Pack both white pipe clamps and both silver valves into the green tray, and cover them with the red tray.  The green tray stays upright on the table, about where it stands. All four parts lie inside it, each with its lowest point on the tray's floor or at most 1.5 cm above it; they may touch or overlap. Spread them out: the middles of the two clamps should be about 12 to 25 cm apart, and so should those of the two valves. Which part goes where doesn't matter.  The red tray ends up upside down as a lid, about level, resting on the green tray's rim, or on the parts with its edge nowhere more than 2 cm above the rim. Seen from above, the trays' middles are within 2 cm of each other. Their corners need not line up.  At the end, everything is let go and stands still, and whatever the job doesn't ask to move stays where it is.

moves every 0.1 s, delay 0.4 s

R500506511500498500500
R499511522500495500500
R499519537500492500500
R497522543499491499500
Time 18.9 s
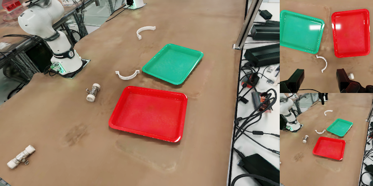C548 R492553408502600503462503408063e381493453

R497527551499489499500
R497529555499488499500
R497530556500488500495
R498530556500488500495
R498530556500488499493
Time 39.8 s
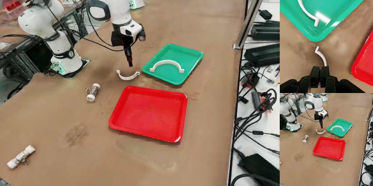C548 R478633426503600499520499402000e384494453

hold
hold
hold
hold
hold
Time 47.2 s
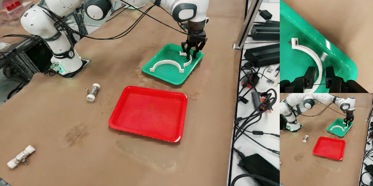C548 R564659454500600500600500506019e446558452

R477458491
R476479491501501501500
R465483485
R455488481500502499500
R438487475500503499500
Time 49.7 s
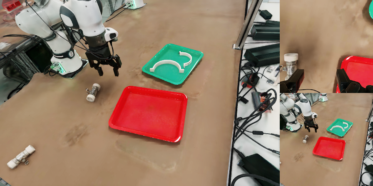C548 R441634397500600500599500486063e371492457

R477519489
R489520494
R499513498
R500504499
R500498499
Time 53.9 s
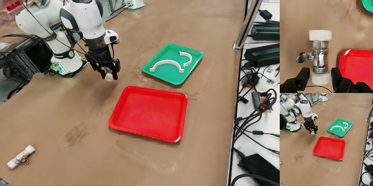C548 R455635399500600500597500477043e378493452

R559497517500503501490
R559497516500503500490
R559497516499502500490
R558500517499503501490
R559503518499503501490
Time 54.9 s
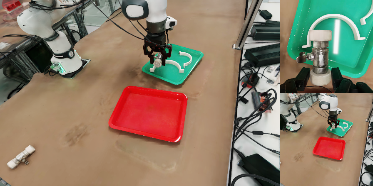C548 R516639420501600500595499468043e412509440

R501518498
R502510499
R502507498
R502502498
R502498498
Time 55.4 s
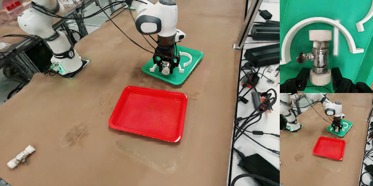C548 R522657422500600501594500467043e424520437

R501498498
R501498498
R501498498
R501498498
R501498499
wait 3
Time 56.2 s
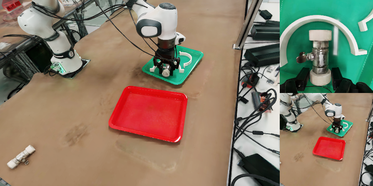C548 R522659422500600500594500467043e425521437

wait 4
R500500500500500500514
R500500500500500500513
R500500500500500500513
R500500500500500500510
R499491501
R500481500
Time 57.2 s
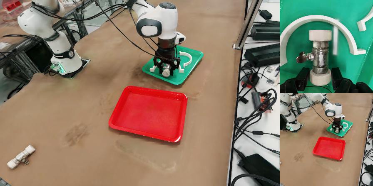C548 R522658421500600500594500467046e425521437

R498463500
R496455499
R478457488500501501500
R462464477501502501500
R449481468501502500500
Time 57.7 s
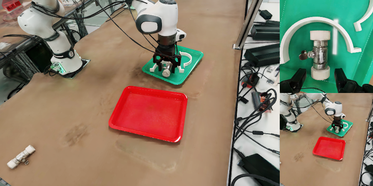C548 R522650421501600499594499467056e421517438

R447491466501503499500
R447500468500503499500
R448501467500502499500
R448500466500502499500
R448500466500503499500
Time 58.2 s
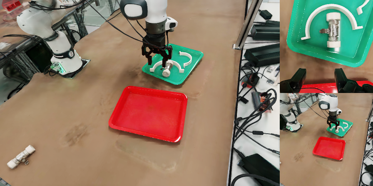C548 R503634408499600500593501462056e406505440

R448500466500503499500
R448500467501502499500
R448500466501502499500
R448501465500502499500
R448500466500503499500
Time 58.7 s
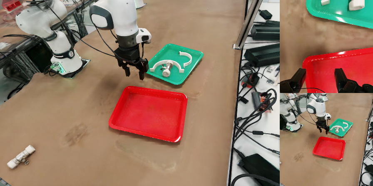C548 R475634389499600499590500457056e392498441

R448501466500503500500
R449500465500502500500
R449500465500502500500
R448500465500502499500
R448500465499502499500
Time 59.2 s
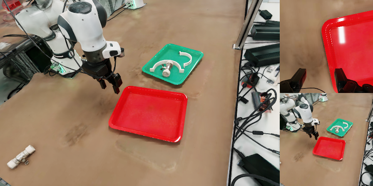C548 R447634370500600500588500452056e382495442

R449500465499503499500
R449501465500503500500
R449501464500502500500
R449502463501502500500
R449501464501503500500
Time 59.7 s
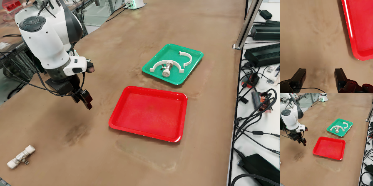C548 R418634351500600499585500447056e377495438

R448501463500503500500
R449500464500502499500
R449501465500502499500
R449501463501502500500
R449501462501502500500
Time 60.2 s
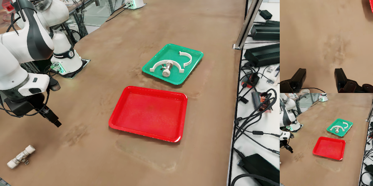C548 R390634332499600499582500442056e375498430

R450501463500503500500
R450501464500503499500
R459508471
R467514474501501499500
R482519484
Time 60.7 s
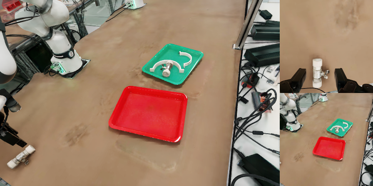C548 R362634313499600499578500438056e373504417

R493520492
R500511497e493504495
R500503497e493500499
R498499499
hold
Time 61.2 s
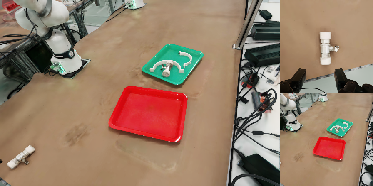C548 R347641303500600501577501436056e370512406

hold
hold
hold
hold
hold
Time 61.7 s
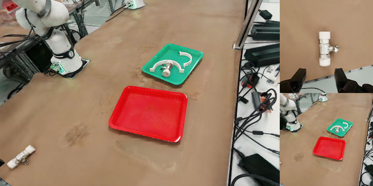C548 R348642303500600500577500436056e369513405

R503508498
R506516497
R505526497
R503530498
R500529499
R500527499e490511490
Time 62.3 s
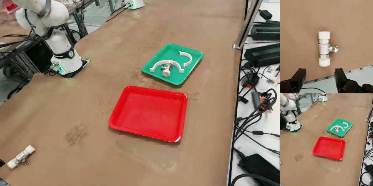C548 R348645302500600500577500436056e369514403

R500519499499500500493e488508493
R499512499499500500493
R500505500500500500460
R502502500500500500460
R500500499500501501460
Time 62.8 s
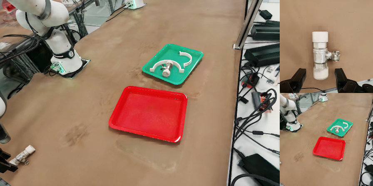C548 R349660302500600500577500436055e368520398

R500500500500500501460
R500500501500500500466e495500501
R499500501500500500466e494499501
R499500501500500500466
hold
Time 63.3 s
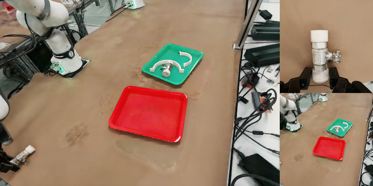C548 R349661302500600499577500436033e366521397

hold
hold
hold
hold
hold
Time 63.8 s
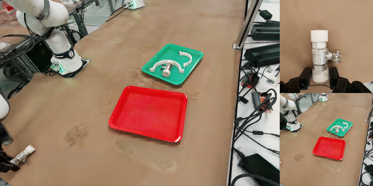C548 R349661302500600499577500436033e365521397

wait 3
R500489500
R500479500
R502461501
R503453503
R517454515
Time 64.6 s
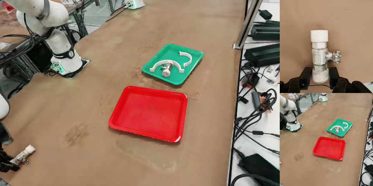C548 R349660302500600499577500436033e365519399

R531459527
R545475538500499500490
R547485541
R546496542500499501490
R547498540
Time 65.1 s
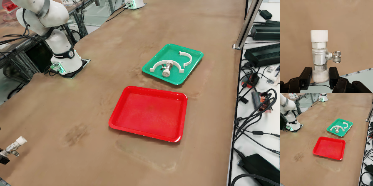C548 R356639307500600500577499436033e367509409

R548498540500499500490
R548498540
R547498540
R548499540499499500490
R548499540
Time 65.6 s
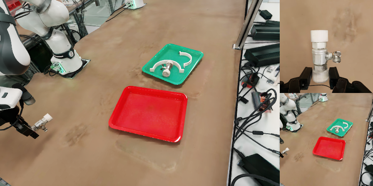C548 R381636329500600500579500438033e372499427

R548498540500499500490
R548498540
R548498540500499500490
R548498540
R549498540499499499490
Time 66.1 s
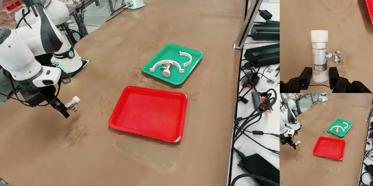C548 R407636352500600500580500440033e374494440

R549498540
R549499541
R549498539500499500490
R550498539
R550498540
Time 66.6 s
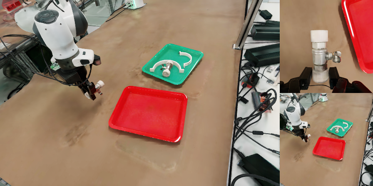C548 R432636374500600500581500442033e376493448

R550499540501499500490
R550499539
R550499539
R550499540501499500490
R549499540
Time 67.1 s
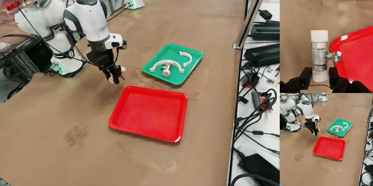C548 R457636396500600500583500443033e381494450

R549499538
R551499539500499500490
R551499540
R550499539
R550499538500499501490
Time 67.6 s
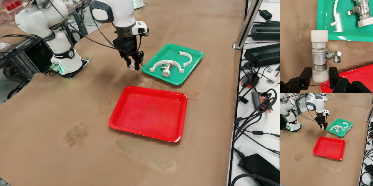C548 R483636418500600500583500445033e391497447

R551499539
R551501540
R550503539500499501490
R545517534
R542528530e541534506
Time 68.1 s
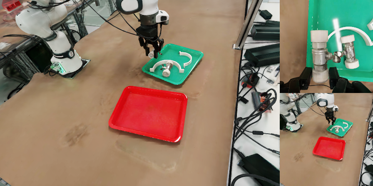C548 R508636441500600500585500447033e406505443

R525539516e532530505
R512540506
R502531497
R502523498
R503513501
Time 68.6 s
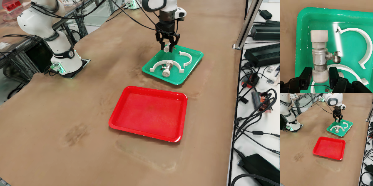C548 R529647459499600501585501448033e424518442

R503509500
R503505499
R502501500
R502499501
hold
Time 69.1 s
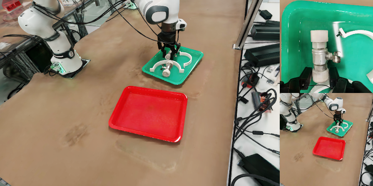C548 R529659458499600501585501448033e430525442

hold
hold
R501499499500500500514
R500499500500500500513
R500499500500500500513
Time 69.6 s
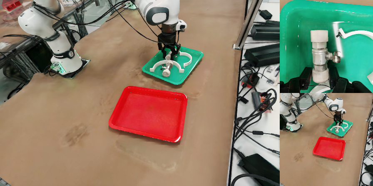C548 R529659458499600501585501448033e430525442

R499499500500499500510
R499490500
R499480500
R499463500
R498455500
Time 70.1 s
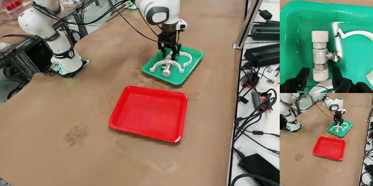C548 R529659458500600500585500448046e429523443

R493452485501505500500
R487454470501509501500
R481471451501513501500
R480485446501515501500
R479499443501516501500
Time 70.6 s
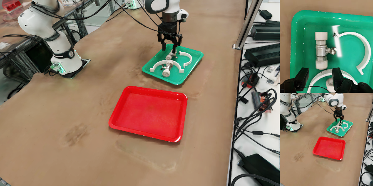C548 R529640456500600500584500445046e423517443

R480500443501516500500
R480500443501516500500
R480500442501516500500
R480501442501516501494
R480501443501516501494
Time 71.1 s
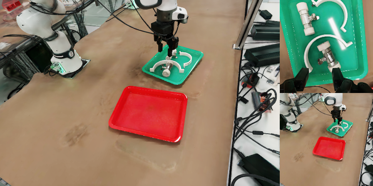C548 R519632427498600502565503424046e413510438

R481500444501516500493
R481500442501516500500
R481501442502516500500
R482501442502516501500
R482501442502516500500
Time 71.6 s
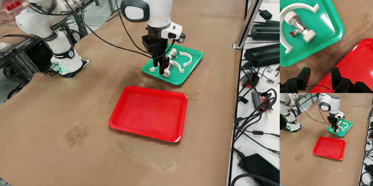C548 R508631395498600504538505407040e409510430

R482501442501516500500
R482501442501516500500
R482501442502516501500
R483501442502516500500
R482501442501516500500
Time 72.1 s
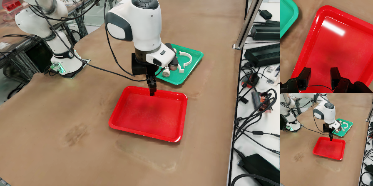C548 R497631363500600507507507400038e407514421

R485505453501513500500
R489509462501511500500
R495515477501507500500
R498518488
R501511498
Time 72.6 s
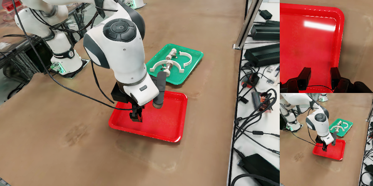C548 R487632333502600509478509403038e407523410

R501503498
R499498498
hold
hold
hold
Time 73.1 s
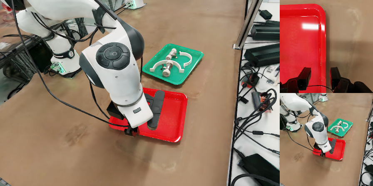C548 R486638327503599510472510405038e409529405

hold
R501510501
R502520502
R503533503500501500500
R503537503
R502533502
R502528502
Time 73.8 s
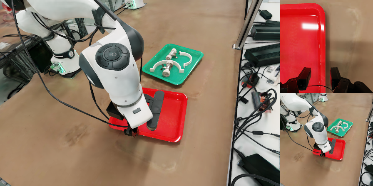C548 R486641327503599510472510405038e409531404

R502518501
R501513501
R501506500499501500461
R500502499499501500461
R500500499500500500463
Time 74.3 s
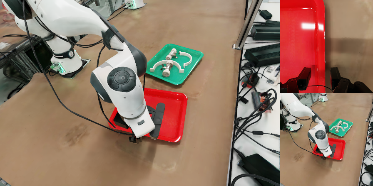C548 R487658329503599510471511405038e411536402

R500499500500500500470
R500499500500500500477
R501500500500500500482
R500500500500500500482
R500488500499500500482
